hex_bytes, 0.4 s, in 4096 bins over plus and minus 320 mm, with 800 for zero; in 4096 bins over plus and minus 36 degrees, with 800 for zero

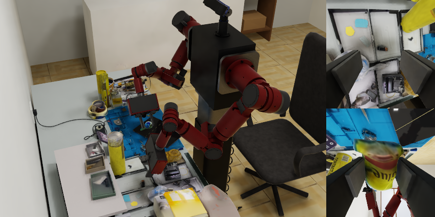R -77 1159 1551, 23 72 -66, 95 -1 33, 41. L -65 1153 1228, -33 93 13, -21 -20 96, 56. Camera 1276, 0 56 83, 100 0 0

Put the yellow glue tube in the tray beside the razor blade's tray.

7E180380D7E67CC7E987E80080080080080080049D
